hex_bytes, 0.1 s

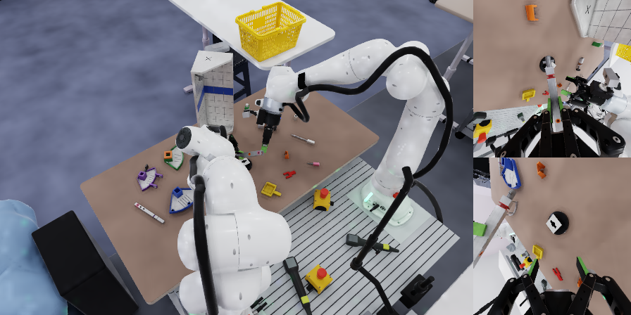R 113 1093 925, -20 83 -53, 14 56 82, 87. L 10 1005 820, 50 75 43, -1 -49 87, 18. Camera 1171, 0 78 63, 100 0 0

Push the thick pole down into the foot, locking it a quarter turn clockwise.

8008008008008008000007F986C8077BD775749FFE
